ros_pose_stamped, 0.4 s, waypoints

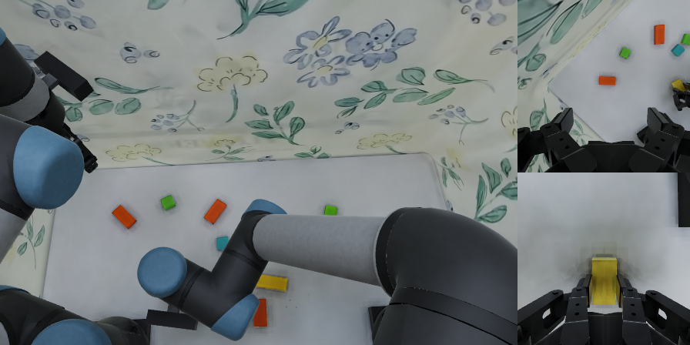R 118 148 25, 0 0 -100, 17 99 0, 26. L 329 308 319, -3 -1 -100, -65 -76 3, 85. Camera 9 -10 931, 40 0 -92, -5 -100 -2
right_pose: {position: {x: 0.1178, y: 0.1476, z: 0.0254}, orientation: {x: -0.083, y: -0.997, z: -0.001, w: 0.001}}
right_gripper: {position: 0.0265}
left_pose: {position: {x: 0.3289, y: 0.3083, z: 0.3191}, orientation: {x: 0.937, y: -0.348, z: -0.013, w: 0.010}}
left_gripper: {position: 0.0850}

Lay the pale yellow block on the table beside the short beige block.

right_pose: {position: {x: 0.1169, y: 0.1467, z: 0.0417}, orientation: {x: -0.083, y: -0.997, z: -0.001, w: 0.002}}
right_gripper: {position: 0.0004}
